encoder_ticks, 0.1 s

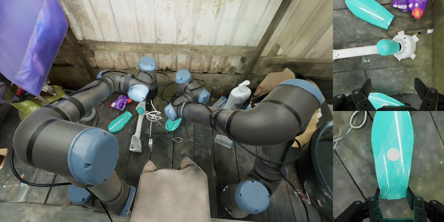R joints -47 -110 -109 -53 89 -106, 485 -66 53, -4 -1 -100, 50 86 -3, 54. L joints -102 -99 -110 -64 90 265, 461 109 148, -2 3 -100, 99 -12 -2, 87. Camera -81 -9 983, 52 3 -86, 5 -100 -1
1516,793,810,1444,3063,837,54,886,923,801,1320,3073,5059,87

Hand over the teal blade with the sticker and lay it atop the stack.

1514,794,811,1443,3068,834,44,886,923,801,1320,3074,5059,87
